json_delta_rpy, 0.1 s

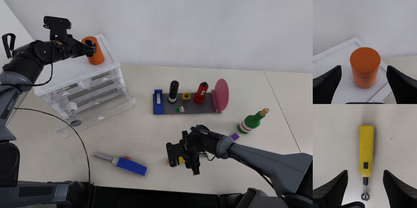R 162 -124 56, -1 -2 -100, 97 23 -1, 59. L 478 303 339, 86 -8 -50, -9 -100 -1, 77. Camera 3 -2 709, 53 3 -85, 7 -100 1

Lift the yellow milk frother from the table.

{"right": {"position": {"x": -0.6, "y": -0.8, "z": -7.8}, "grip": 0.59}}
